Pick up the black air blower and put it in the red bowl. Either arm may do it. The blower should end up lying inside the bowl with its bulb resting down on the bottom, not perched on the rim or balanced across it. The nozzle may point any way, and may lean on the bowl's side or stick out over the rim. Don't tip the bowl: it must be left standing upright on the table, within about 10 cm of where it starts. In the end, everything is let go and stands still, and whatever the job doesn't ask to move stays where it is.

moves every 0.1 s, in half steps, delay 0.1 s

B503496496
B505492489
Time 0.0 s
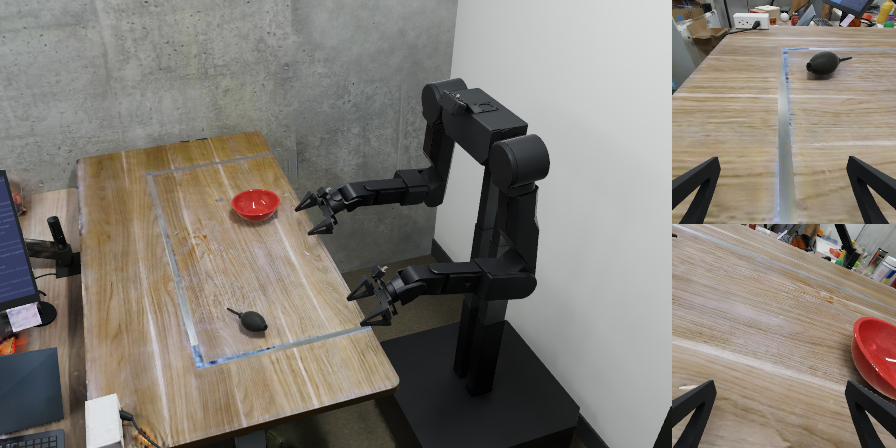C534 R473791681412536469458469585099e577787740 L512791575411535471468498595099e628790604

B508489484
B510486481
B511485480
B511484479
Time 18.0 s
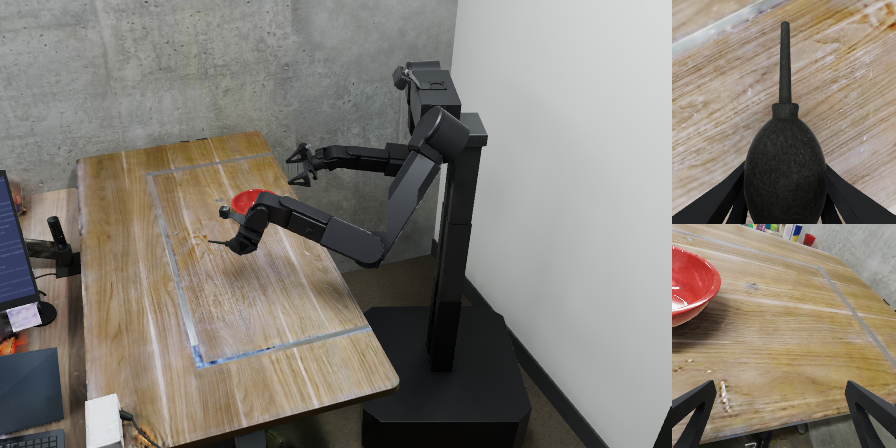C534 R456791760407536500488469594099e575787781 L431785641455589511516496599046e522759602

L502484552500510506500
L498482558500510508500
L502484582502514508500
L502486568502512508500
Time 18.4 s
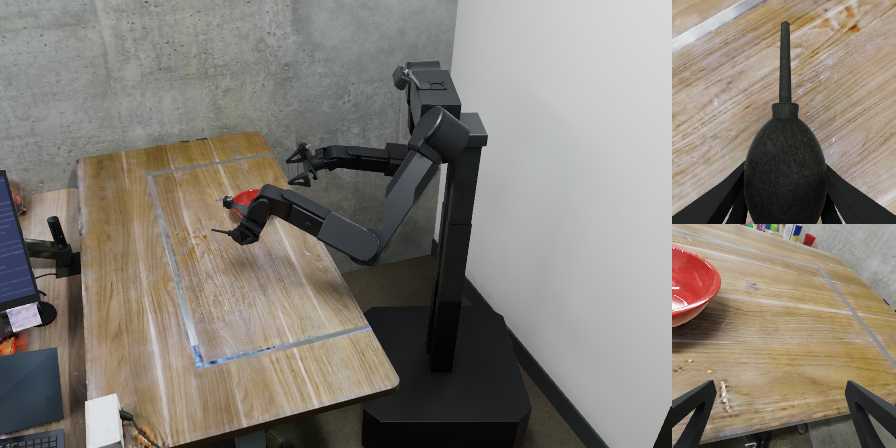C534 R456791760407536500488469594099e575787781 L431784653454587514523496597046e519758605

L502484560502510508500e482492512
L500486560502510508500e480488512
L502486576500516508500
L504488558502510506500
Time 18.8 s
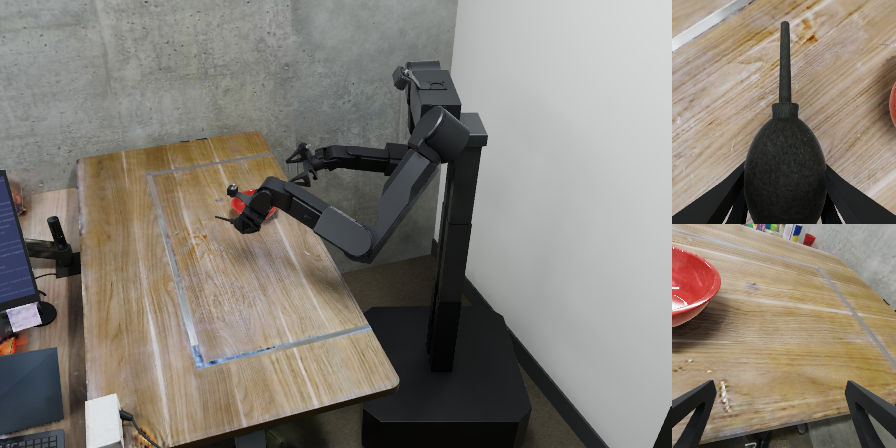C534 R456791760407536500488469594099e575787781 L430783664451585518530497595046e515759610

L504490562502510506500
L502490564502510508500
L502492580502514508500
L502494560502510504500e480494524
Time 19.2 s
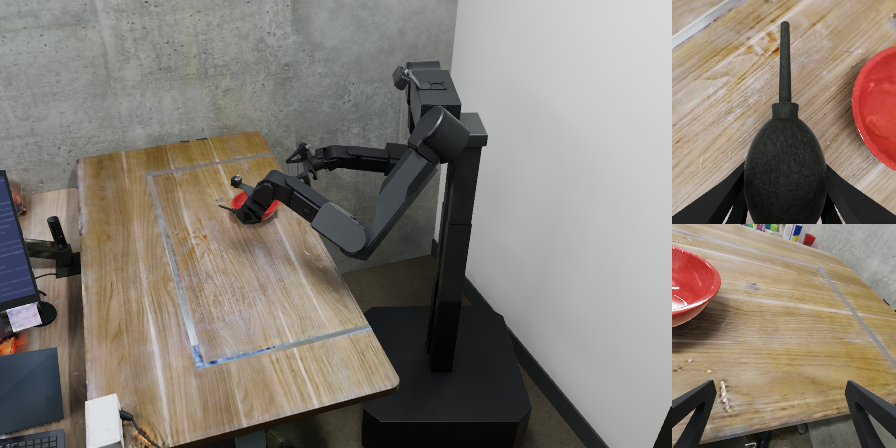C534 R456791760407536500488469594099e575787781 L431783678449583523537497593046e512760615

L500496554500508504500e480492522
L498498556500508506500
L502502574502512506500
L504504556500510502500
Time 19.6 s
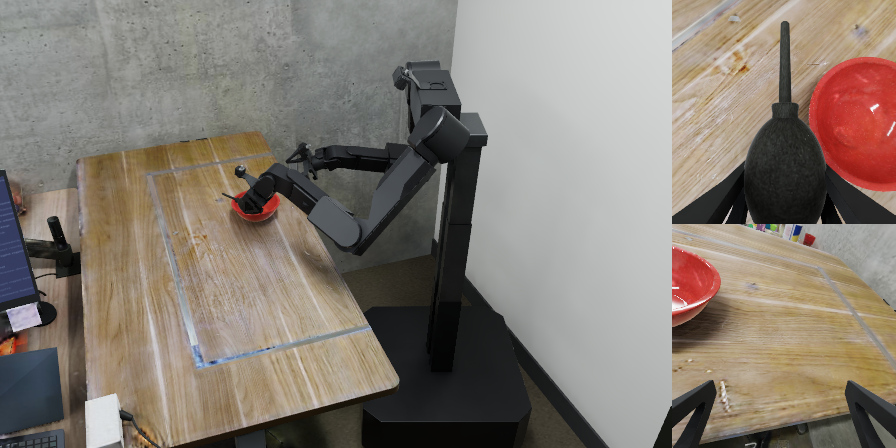C534 R456791760407536500488469594099e575787781 L431782690447580528543497590046e509759621

L500504548500508502500
L496502554500508506500
L500506570500510506500
L504504558500508502500
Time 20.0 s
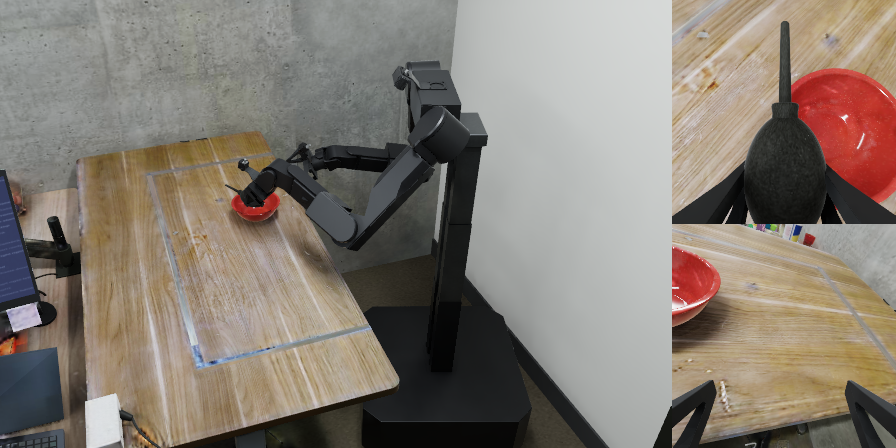C534 R456791760407536500488469594099e575787781 L431783702447578532549498587046e507760628

L500504540500506502500
L494504530500504504500
L498506530498504502500
L502504530498506502500
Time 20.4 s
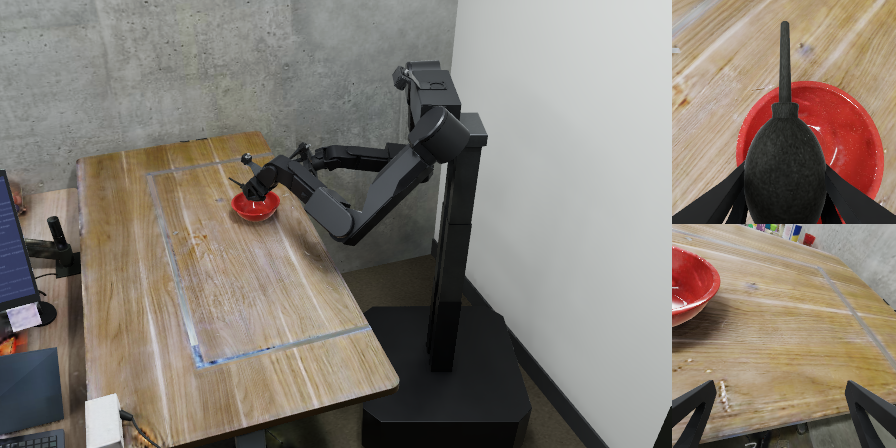C534 R456791760407536500488469594099e575787781 L431784710447578534552498585046e505760634

L498502524
L496502516
L498502514500502502500
L500500514
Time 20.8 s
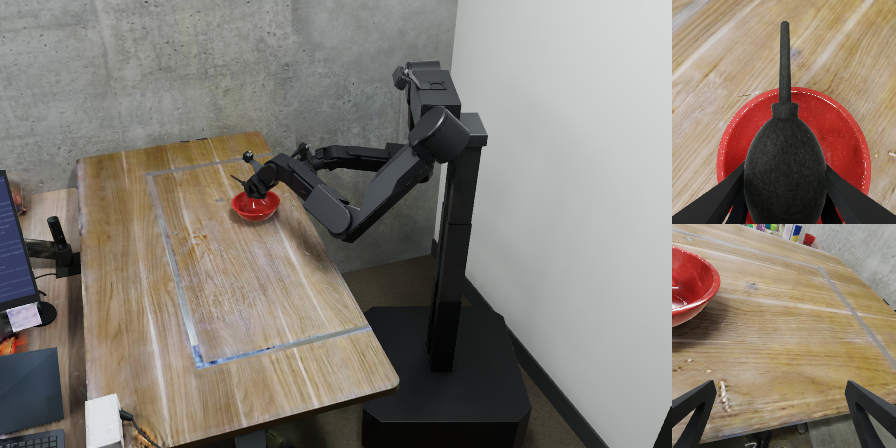C534 R456791760407536500488469594099e575787781 L431784714447577535554499584046e504760637

L500502512
L500502516500502500500
L500500512
L498500504
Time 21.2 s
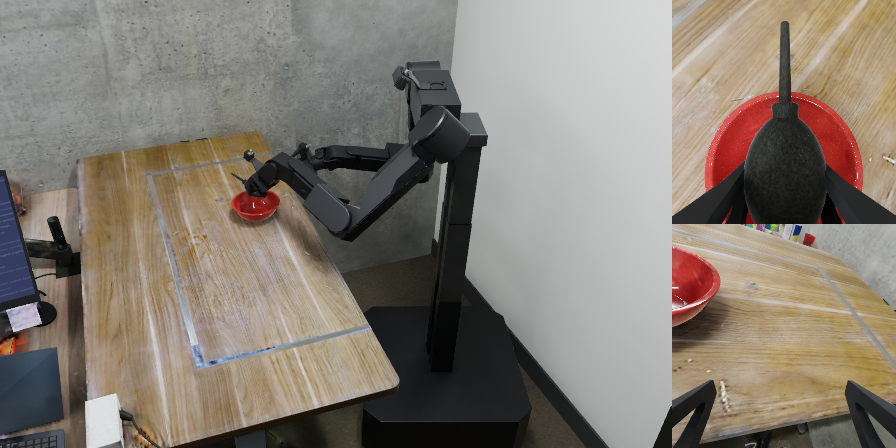C534 R456791760407536500488469594099e575787781 L431784717447577536555499584046e504760638

hold
hold
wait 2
L496516502
L492532504500502502500
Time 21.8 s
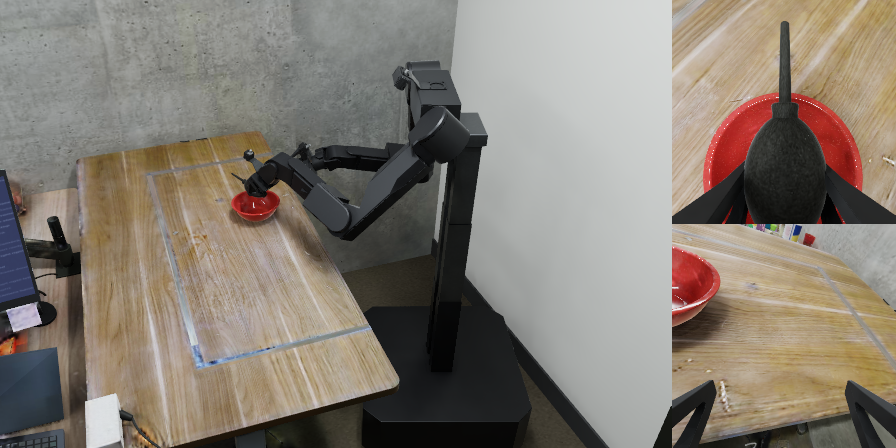C534 R456791760407536500488469594099e575787781 L430785717446576536555499583046e503760639

L494554502
L496568498
L502568498
L508568496498498494500
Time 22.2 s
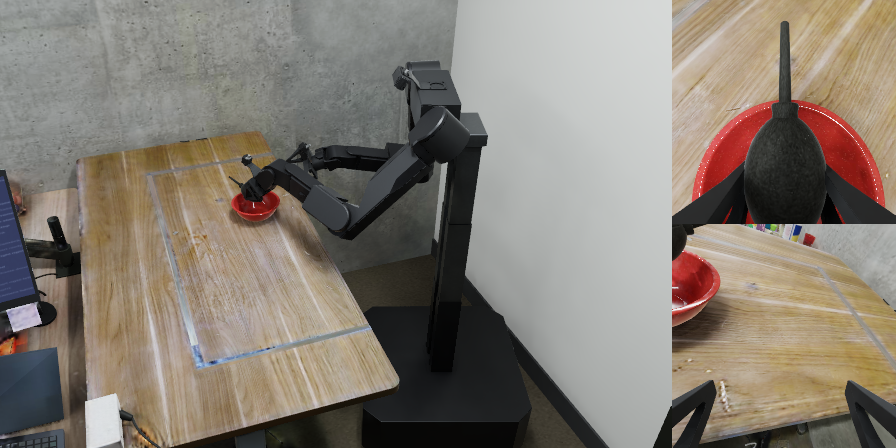C534 R456791760407536500488469594099e575787781 L427792718444575537556501583046e504761641

L510554498
L510540498
L510526498
L510522500
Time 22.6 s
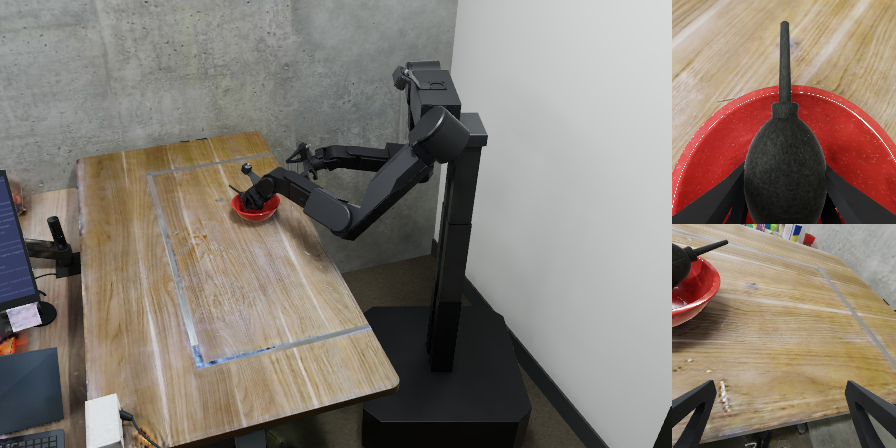C534 R456791760407536500488469594099e575787781 L427798718445575536555500583046e504762642

L510520498498502498528
L512520498498502498528
L510516498498500498517
L510514496
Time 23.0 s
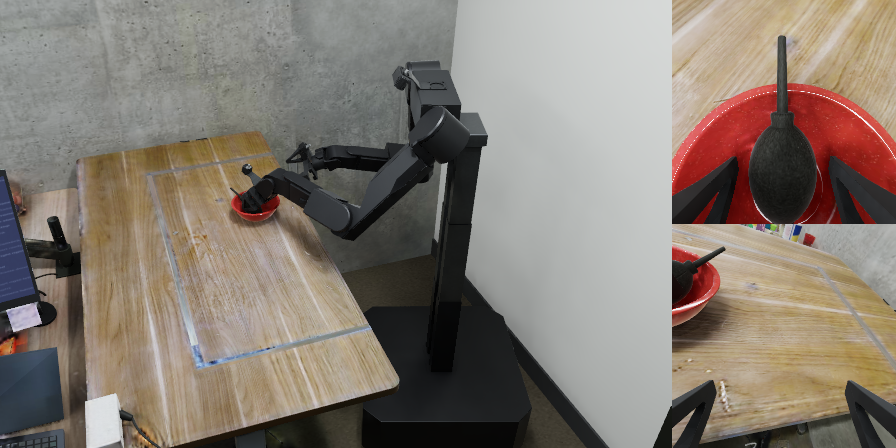C534 R456791760407536500488469594099e575787781 L427798718445575537556501583072e504762642

L514496494
L518478492
L522438488
L526410476
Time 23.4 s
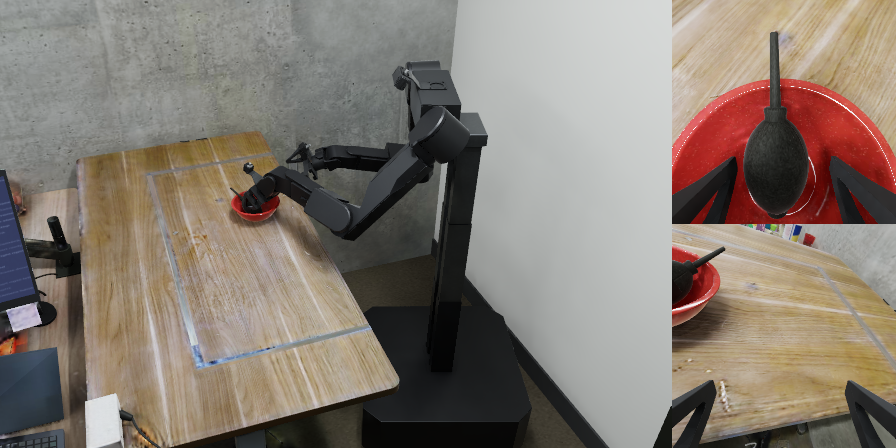C534 R456791760407536500488469594099e575787781 L431795719448577536557500582072e505762640

L526398466
L528394466504498506500
L514426478504500506500
L498458490504502508500
